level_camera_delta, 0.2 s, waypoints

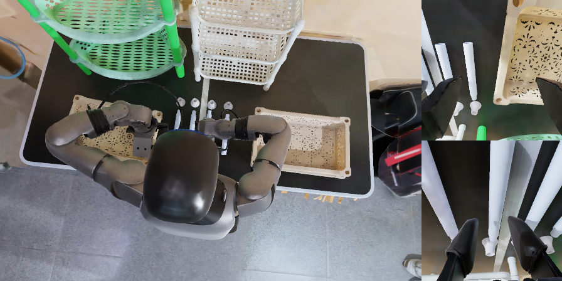R 7 883 260, 3 97 23, -100 1 10, 34. L -171 796 214, 0 100 -3, -99 0 12, 80. Camera 920, 2 97 24, 100 -2 0

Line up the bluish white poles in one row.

R494497504501500500499 L495495500500500500501
